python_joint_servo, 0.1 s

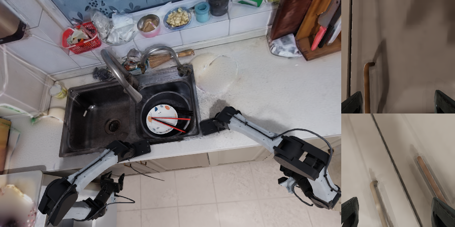R joints -147 163 111 -77 -30 63, -232 -481 -128, 73 -13 -67, 49 78 39, 70. L joints 132 146 60 -49 20 -12, -57 380 -132, 70 -27 -66, 43 90 9, 70. Camera -302 -101 928, 42 9 -90, -24 -95 -21
right.servo_j([-2.568, 2.844, 1.932, -1.340, -0.530, 1.108])
right.gripper.move(0.070)
left.servo_j([2.296, 2.544, 1.039, -0.855, 0.349, -0.206])
left.gripper.move(0.070)

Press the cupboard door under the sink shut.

left.servo_j([2.294, 2.536, 1.039, -0.853, 0.333, -0.209])
